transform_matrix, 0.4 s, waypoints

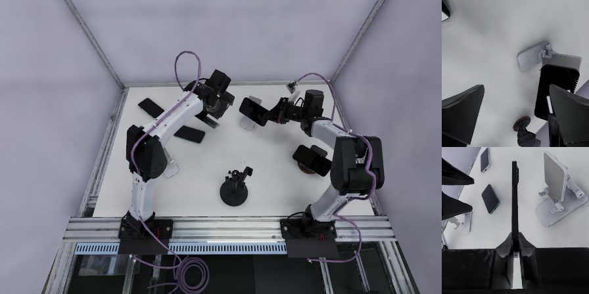R 427 -170 153, 57 76 -30, 49 -61 -62, 7. L 432 11 163, 52 -7 -85, 68 -56 46, 90. Camera -127 5 847, 50 2 -87, 0 -100 -2
right matrix: 0.661 0.488 0.570 0.427 -0.208 -0.610 0.764 -0.170 0.721 -0.624 -0.302 0.153; gripper: 0.007
left matrix: 0.515 0.683 0.518 0.432 0.822 -0.565 -0.073 0.011 0.243 0.463 -0.853 0.163; gripper: 0.090

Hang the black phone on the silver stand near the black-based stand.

right matrix: 0.651 0.583 0.487 0.443 -0.114 -0.559 0.821 -0.172 0.751 -0.590 -0.297 0.144; gripper: 0.000
left matrix: 0.531 0.794 0.296 0.420 0.840 -0.540 -0.059 0.065 0.113 0.280 -0.953 0.127
